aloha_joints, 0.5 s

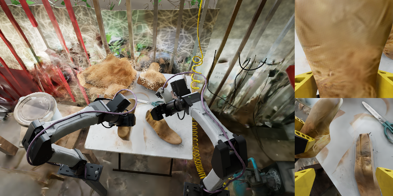R joints 32 93 82 -49 -27 -7, 293 -34 192, 12 61 -78, 75 -57 -34, 84. L joints -39 75 56 -47 -3 -44, 239 129 129, 35 -21 -91, 5 -97 25, 69. Camera -206 -70 1028, 56 11 -82, 19 -98 0
[-0.678, 1.309, 0.974, -0.818, -0.054, -0.762, 0.73, 0.566, 1.629, 1.423, -0.859, -0.471, -0.120, 0.89]

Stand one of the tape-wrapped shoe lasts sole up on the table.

[-0.768, 1.448, 1.022, -0.952, -0.264, -0.788, 0.31, 0.615, 1.689, 1.464, -0.991, -0.199, -0.304, 0.89]
